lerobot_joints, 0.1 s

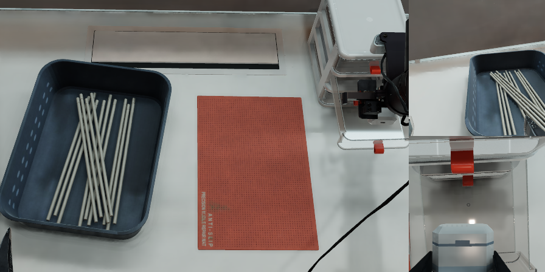R joints -4 113 100 -54 -1 -3, 469 -333 127, 37 -2 -93, -2 -100 2, 45. L joints -4 1 0 -1 5 4, 246 273 157, 99 -14 -7, -15 -99 -6, 88. Camera 4 0 861, 49 -5 -87, -2 -100 5
{"right_j1.pos": -3.9, "right_j2.pos": 112.5, "right_j3.pos": 99.9, "right_j4.pos": -53.8, "right_j5.pos": -0.6, "right_j6.pos": -2.7, "right_grip.pos": 51, "left_j1.pos": -3.8, "left_j2.pos": 0.8, "left_j3.pos": 0.2, "left_j4.pos": -1.1, "left_j5.pos": 4.5, "left_j6.pos": 4.3, "left_grip.pos": 100}

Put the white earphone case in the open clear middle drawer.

{"right_j1.pos": -5.0, "right_j2.pos": 113.5, "right_j3.pos": 97.4, "right_j4.pos": -49.4, "right_j5.pos": -2.9, "right_j6.pos": -5.5, "right_grip.pos": 0, "left_j1.pos": -3.8, "left_j2.pos": 0.8, "left_j3.pos": 0.2, "left_j4.pos": -1.1, "left_j5.pos": 4.5, "left_j6.pos": 4.3, "left_grip.pos": 100}
